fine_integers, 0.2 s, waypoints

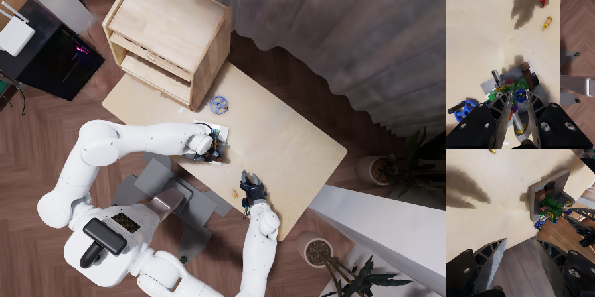R 451 -280 165, 51 53 -68, -18 84 52, 52. L 434 -63 153, 0 -17 -98, -100 3 0, 21. Camera 429 -148 1280, 4 3 -100, 58 -81 0
45121,-28025,16479,-285,24597,7638,5188,43383,-6279,15285,20989,-21589,1838,2117

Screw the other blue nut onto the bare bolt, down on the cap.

45113,-28002,16478,-293,24596,7634,5083,43588,-6154,15189,18923,-23408,1679,0
